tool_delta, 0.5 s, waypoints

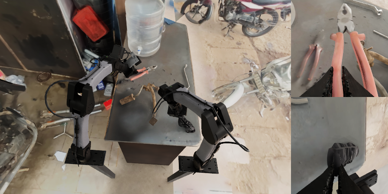R 223 832 391, 40 91 -3, 89 -40 -24, 8. L -44 761 660, 62 71 34, 48 0 -88, 15. Camera 922, 2 85 53, 100 -2 0

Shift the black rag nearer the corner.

R498499504499503500492 L500500500500501500485
